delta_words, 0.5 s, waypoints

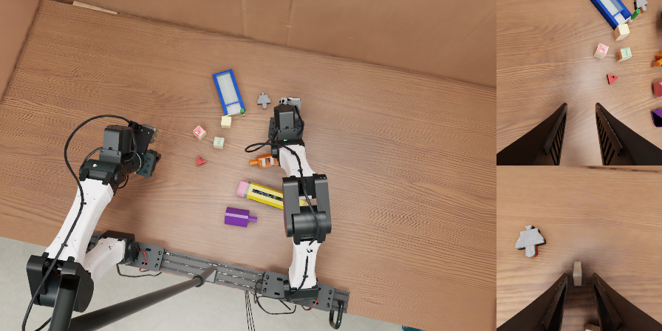R 116 1153 431, 9 77 64, 99 -1 -13, 36. L -280 1041 286, 24 88 41, 93 -8 -36, 37. Camera 1172, 0 97 24, 100 0 0

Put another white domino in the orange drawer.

R left 1 down 1 near 1 tipaway 0 close 33 L right 0 tipaway 0 open 1
